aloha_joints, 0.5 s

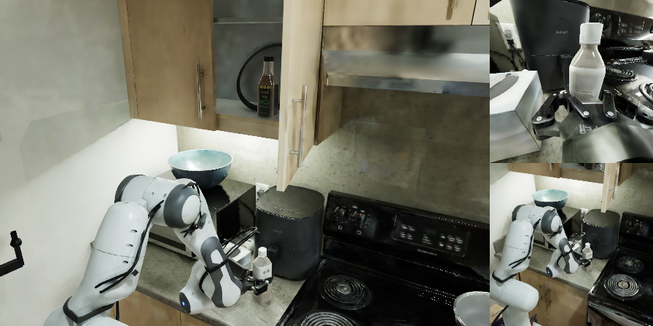R joints -1 29 0 -132 -157 117 -6, 658 -92 99, 91 -37 -17, -37 -93 1, 64. Camera -381 -558 965, 83 44 -35, 46 -89 0
[-0.009, 0.514, -0.008, -2.308, -2.736, 2.048, -0.108, 0.72]

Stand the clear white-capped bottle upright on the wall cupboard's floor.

[-0.003, 0.462, -0.014, -2.330, -2.721, 2.076, -0.112, 0.27]
